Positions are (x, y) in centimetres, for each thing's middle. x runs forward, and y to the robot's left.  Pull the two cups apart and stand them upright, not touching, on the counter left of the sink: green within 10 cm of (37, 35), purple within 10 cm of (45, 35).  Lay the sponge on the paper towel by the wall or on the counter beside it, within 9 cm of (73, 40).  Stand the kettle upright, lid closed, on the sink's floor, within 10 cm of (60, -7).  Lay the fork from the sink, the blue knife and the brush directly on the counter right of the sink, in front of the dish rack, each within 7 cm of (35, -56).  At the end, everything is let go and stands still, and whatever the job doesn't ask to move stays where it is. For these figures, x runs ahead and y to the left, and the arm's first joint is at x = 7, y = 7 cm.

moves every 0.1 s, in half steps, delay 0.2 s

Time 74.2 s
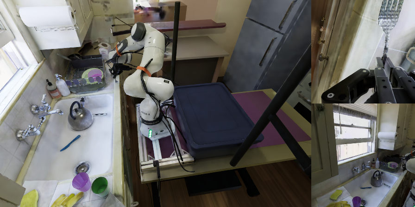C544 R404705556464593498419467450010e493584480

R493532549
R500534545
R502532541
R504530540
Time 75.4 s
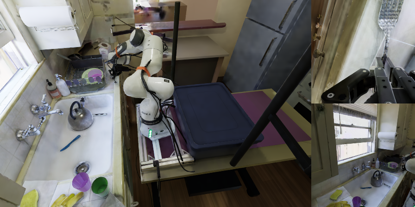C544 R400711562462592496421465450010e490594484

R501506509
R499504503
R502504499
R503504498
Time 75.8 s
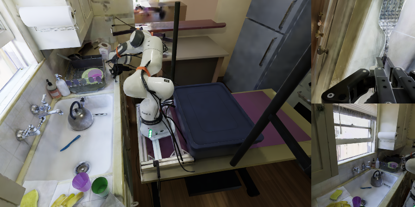C544 R401712565462592497420465451010e490596484

R503504498499500498514
R503502498499500498511
R503502498499500498511
hold
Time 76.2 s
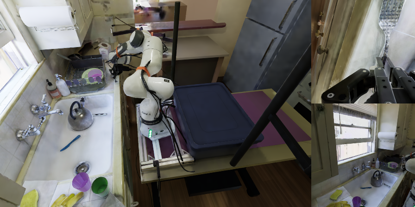C544 R401712565462592497420466451014e489596484

R504502500
R504500500
R504500500
R504500500
R503500498
hold
R514464500499500503500
R526426500500500507500
R531420485501500509500
R531420464499498510500
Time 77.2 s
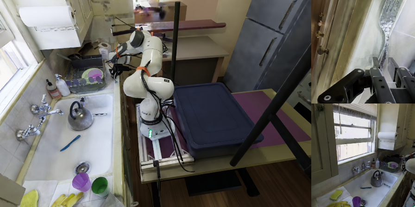C544 R401712565462593497420466451022e490596484

R528438425500494507500
R522456396500492507500
R519464381501492509500
R513468402503494508500
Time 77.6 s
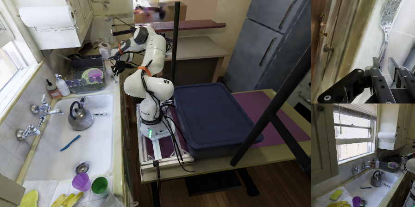C544 R407705564460592497420463452022e496591482

R518470401504494507500e527420457
R518470401506494506500e523420454
R520470393506494506500
R518470408506494506500
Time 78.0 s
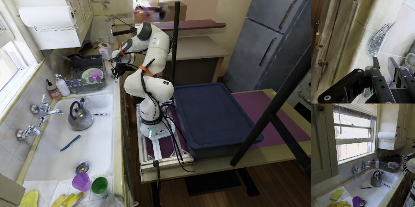C544 R409704551459591494422461451022e502584479

R518470406506492506500
R517470404508490505500
R516470395508490505500
R512470411507492503500
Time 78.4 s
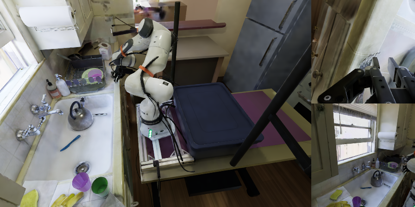C544 R411704539458591493424461448022e504577475

R510468408510486501500e501434450
R505466407513480501500
R502462399514476500500
R502466418513482501500
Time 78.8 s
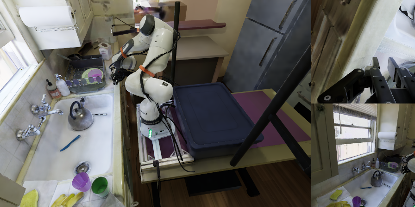C544 R413703526458590491427461444022e507572471

R496462419516476499500
R489460419519468497500
R488462432519470497500
R481458436522464498500
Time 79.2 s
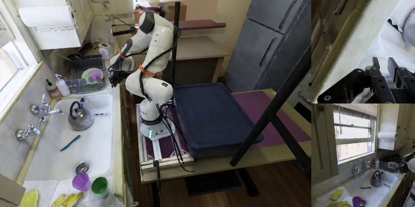C544 R411701514460591489434463435022e506567467

R475456442527458497500
R467454445529450498500e467450452
R461454446529448498500
R458456449528446499500
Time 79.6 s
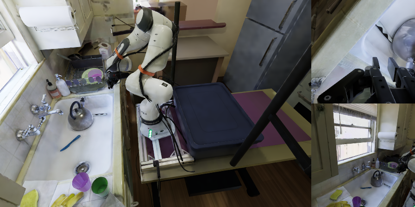C544 R407697505463592489446469422022e503562463

R456460452528444499500
R454464454526442500500
R455468455523442499500
R452472457522442500500
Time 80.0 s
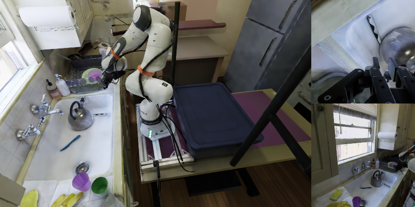C544 R399692498465593490469478408022e500559460

R449472461520442502500
R444474467519442500500
R439474468515440502500e471500502
R433476469514440503500
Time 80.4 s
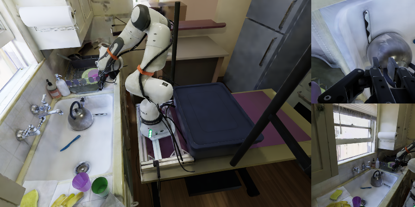C544 R393689491468594489495487401022e497558460

R429478470512440504500
R427480468510440505500
R426482469510440508500
R426482469508440509500
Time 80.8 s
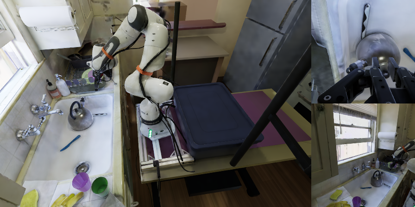C544 R385687487473595487523494403022e492559461

R425482467506440510500
R424482466505440511500
R421480465506440513500
R420480463504440514500
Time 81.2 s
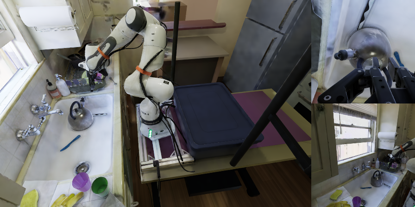C544 R377686483476596485549499413022e489562464

R419480462504440514500
R420480461502438515500
R419478459501438516500
R419478459501440516500e468544528
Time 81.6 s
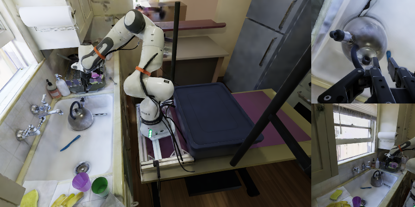C544 R369685479478596482571503430022e485567468

R419478459500440519500e465546527
R418484457500440519500
R420490456497440518500
R422504455497442518500
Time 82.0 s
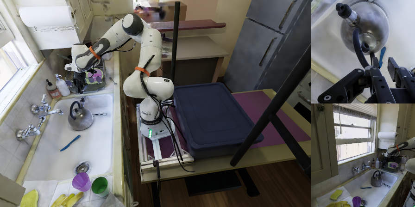C544 R360684474480595478588507453022e480573472

R425512457495448518500
R437514464495458515500
R450520473494468513500
R459520481495476510500
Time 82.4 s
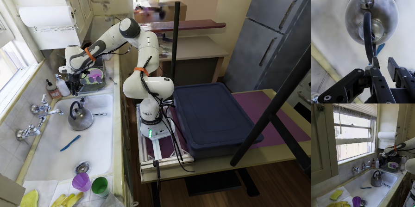C544 R352686469482594473597512477022e474580475

R467516485496482509500
R471512488496486509500
R473506487498488508500
R473504487498488508500e483510499
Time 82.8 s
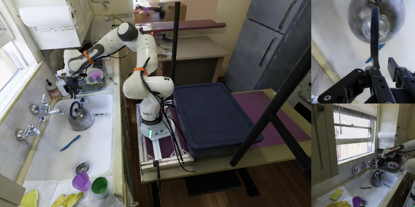C544 R348692466483594469598513486022e470586477

R473502487498488508500
R473502487498488508500
R473496487498490508500
R475490487498492508500
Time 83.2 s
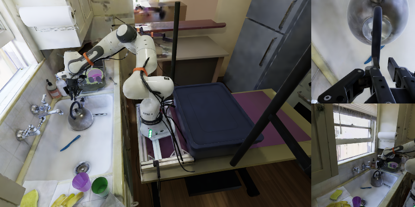C544 R348695466484594469599513490022e468588477

R477486491498494508500
R480484491498494508500
R480484491498496508500
R480484491498496508500
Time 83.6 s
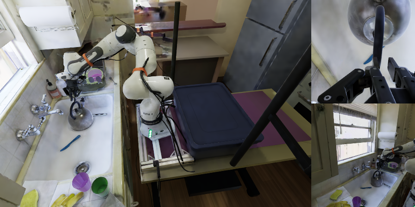C544 R347696465484594468599514491022e467589477

R482484490498496508500
R485486491497498507500
R487488491496500505500
R494494494
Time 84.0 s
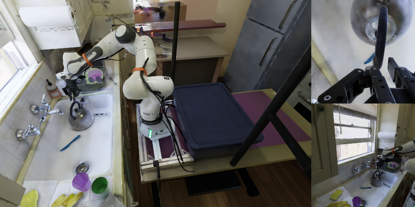C544 R346695465483593468599515493022e467589477

R496498498
hold
hold
hold
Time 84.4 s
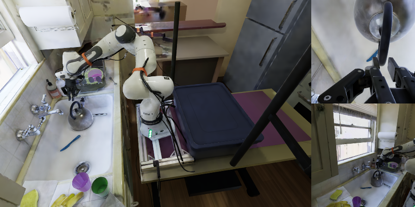C544 R344694464482593467598517493022e467589477

hold
R501522494500500500538
R501540490500498500538
R501556487502498499535
R500560488503498501527
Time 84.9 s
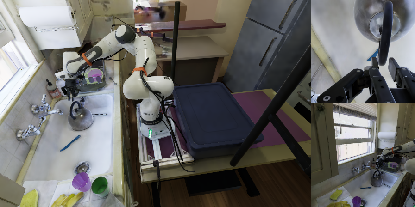C544 R344695464482592467598517493028e466590477

R498556489503498501518
R498538497504498500510
R498530501504498500500
R498526504507498500500
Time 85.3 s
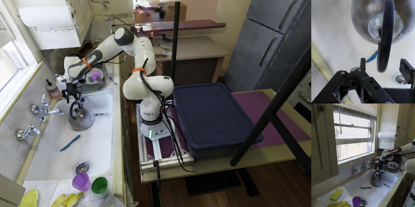C544 R344702461482592465598517493059e465593478

R497526507507498500500
R497526507507498500500
R496528505507498500500
R496528505507498500500
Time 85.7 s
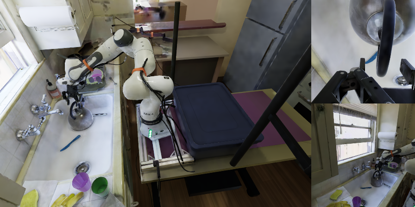C544 R344705460482592465598517493060e464595478

R496524505506498498500
R497518507
R495512508
R498510508506498498500
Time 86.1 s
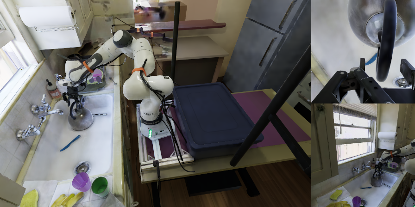C544 R344708460482592465598517494060e463596478

R499508510506498498500
R500508507
R500506504
hold
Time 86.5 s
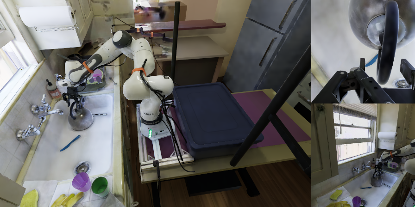C544 R343709460482592466598517495060e462596478

hold
hold
hold
hold
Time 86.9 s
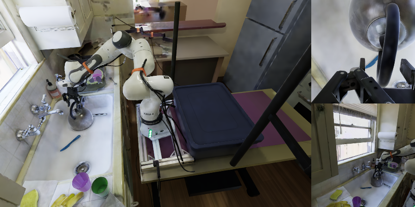C544 R343709461482593467598517495060e462597478

hold
hold
hold
hold
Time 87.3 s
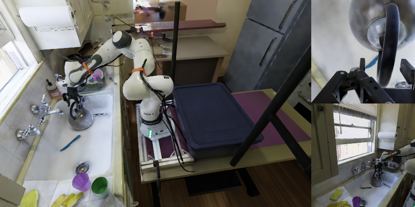C544 R343709461482593467598517495060e462597478

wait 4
R500498500500500500460
R500496500501500502460
R500496500501500502460
R500496500500500500460
R502496499498500501461
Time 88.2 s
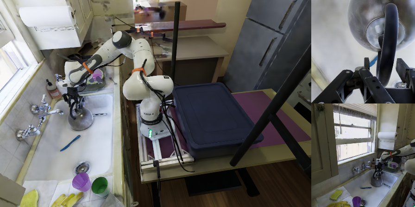C544 R344710461483593467598517495043e462597478

R502496499498500501470
R502496499498500501479
R502498499498500501482
R502498499498500501482
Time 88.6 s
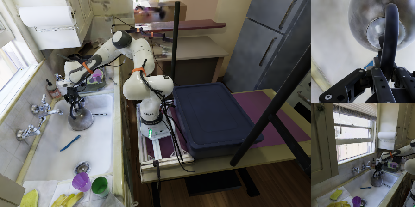C544 R343709461483593467598517495018e462597478

R502498499498500501482
hold
hold
hold
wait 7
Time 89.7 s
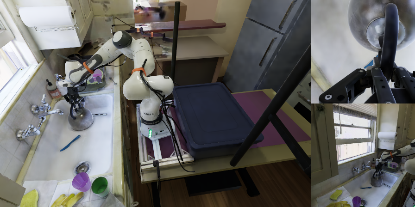C544 R344709461482593467598517494018e462597478

hold
R502480492500502500490
R506462487498506501490
R519452467497514502490
R531446452497522502490
R543456437497528502490
R555468427498532501490
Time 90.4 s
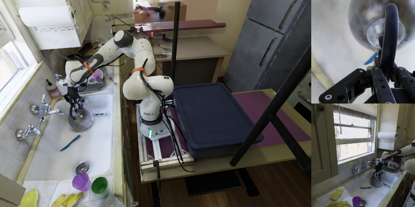C544 R345707458481591464598517492018e464596479

R562478423498534501490e527408468
R549482443502526499490
R549488447504526500490
R545490448504530500490
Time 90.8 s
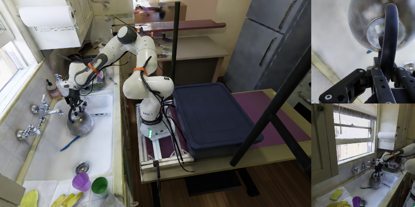C544 R351704446474589462596518478018e470590478

R545490441506534501490
R538490452506528501490
R535490447507526500490
R527490442509524499490
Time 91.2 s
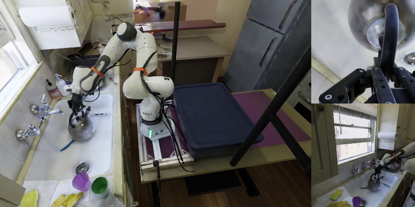C544 R358705436470587462592516465018e471583475

R524490433510526501490
R517488444512522500490
R515486441513520501490
R509482440513522501490
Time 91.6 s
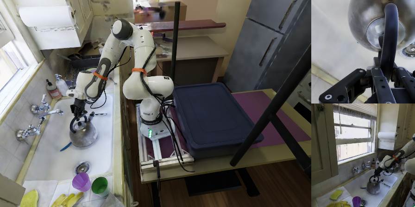C544 R365707425467587463588514454018e466576470

R508480434513524501490
R503476446513520501490
R497476450512518504490
R490476461512516504490
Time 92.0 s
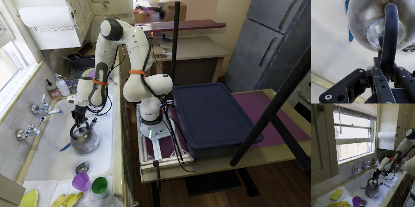C544 R370710413467588467583511446018e455569458

R488478470510514505490
R486478474509512506490
R486478478509512506490
R485482484506510506490
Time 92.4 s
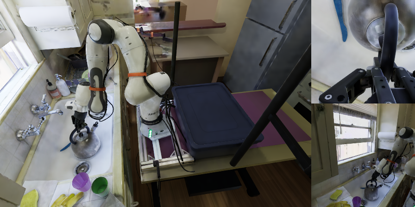C544 R372711405466590472580511441018e446565444

R484486486505508504490
R484490489505506504490
R483494492505506504490
R484496494504506502490
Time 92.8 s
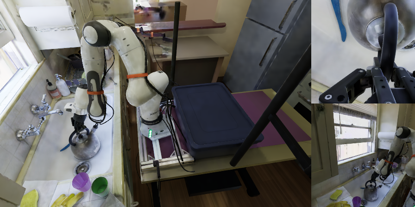C544 R372712402466590474578512439018e443564437

R484500494504504502490
R482498497
R483498499
R484498501
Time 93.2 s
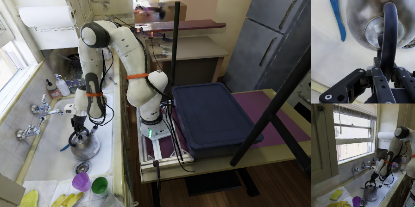C544 R372712401465590475577513438018e441564435

R484498501
R484498501
R484498501
R486498500
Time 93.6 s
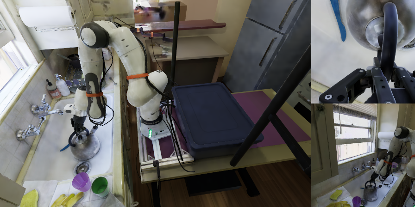C544 R371712401465590476577513438018e441563434

R486498500
R486498500
R488498500501502502532
R489498502501502502532
